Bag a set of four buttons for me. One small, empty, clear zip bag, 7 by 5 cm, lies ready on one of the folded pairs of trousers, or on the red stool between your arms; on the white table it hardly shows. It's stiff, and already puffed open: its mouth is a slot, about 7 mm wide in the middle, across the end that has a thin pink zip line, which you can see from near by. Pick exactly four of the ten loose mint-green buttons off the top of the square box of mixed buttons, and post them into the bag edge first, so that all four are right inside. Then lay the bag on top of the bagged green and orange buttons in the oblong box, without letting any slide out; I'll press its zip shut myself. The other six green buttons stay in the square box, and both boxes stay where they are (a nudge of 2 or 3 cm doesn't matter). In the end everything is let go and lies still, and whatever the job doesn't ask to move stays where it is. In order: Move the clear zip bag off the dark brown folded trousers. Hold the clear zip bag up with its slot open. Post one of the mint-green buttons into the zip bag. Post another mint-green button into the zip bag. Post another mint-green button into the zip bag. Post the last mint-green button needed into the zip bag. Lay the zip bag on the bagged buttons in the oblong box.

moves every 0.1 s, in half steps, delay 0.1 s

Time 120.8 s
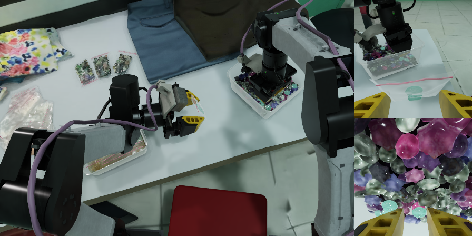C564 R539680349504599489581503559023 L491656331595526520521498402048

R507446529542498523500
R504448537540498521500
R500456534533496514500
R501464528523496509500
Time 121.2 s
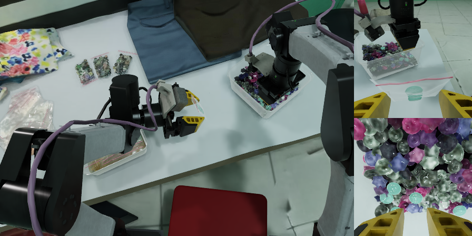C564 R540677349495600502581503558023 L491656331595526520521498402048

R503466525519496506500
R505466523516498504500
R508466519514498504500
R508466517514498502500
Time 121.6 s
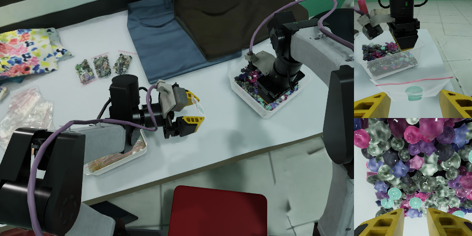C564 R539676350493600504581503559023 L491656331595526520521498402048

R506468515512498501500
R503476512510498501500
R501490506
hold
